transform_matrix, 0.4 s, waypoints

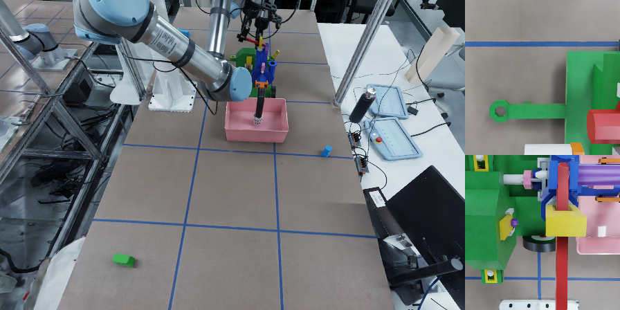R 402 -42 408, -30 1 -95, -2 -100 -1, 17. L 485 160 247, -13 -2 -99, -1 -100 2, 64. Camera 420 -1132 1012, -3 57 -82, 100 5 0
right matrix: 0.955 -0.019 -0.297 0.402 -0.016 -1.000 0.014 -0.042 -0.297 -0.009 -0.955 0.408; gripper: 0.017
left matrix: 0.991 -0.011 -0.131 0.485 -0.014 -1.000 -0.020 0.160 -0.131 0.022 -0.991 0.247; gripper: 0.064

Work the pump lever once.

right matrix: 0.980 -0.019 -0.199 0.399 -0.016 -1.000 0.014 -0.041 -0.199 -0.011 -0.980 0.396; gripper: 0.000
